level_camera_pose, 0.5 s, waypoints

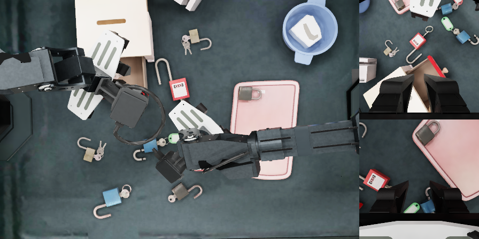R 64 810 -22, 20 96 21, 71 1 -71, 39. L -106 708 63, 39 92 2, -48 23 -85, 16. Camera 869, 0 100 -2, 100 0 0
R516703244520596521571501429039 L473677266539592502452523415016

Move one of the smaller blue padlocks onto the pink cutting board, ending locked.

R509702228533585542592482464039 L482665260553585502516493401016
